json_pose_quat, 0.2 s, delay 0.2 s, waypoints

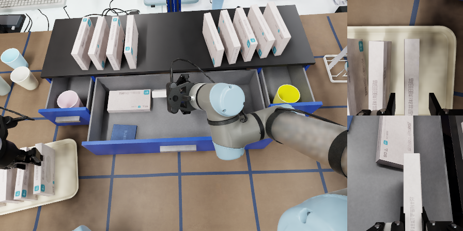R 581 -2 113, 51 43 -75, 82 0 57, 20. L 340 461 125, 0 0 -100, 20 -98 0, 44. Camera 177 -20 808, 41 4 -91, -2 -100 -5
{"right": {"position": [0.581, -0.002, 0.113], "rotation": [0.057, 0.612, 0.706, 0.352], "gripper": 0.020}, "left": {"position": [0.340, 0.461, 0.125], "rotation": [0.001, 0.995, 0.101, 0.001], "gripper": 0.044}}

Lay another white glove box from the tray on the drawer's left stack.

{"right": {"position": [0.595, -0.003, 0.093], "rotation": [0.057, 0.611, 0.707, 0.353], "gripper": 0.010}, "left": {"position": [0.339, 0.460, 0.101], "rotation": [-0.002, 0.995, 0.097, 0.001], "gripper": 0.045}}
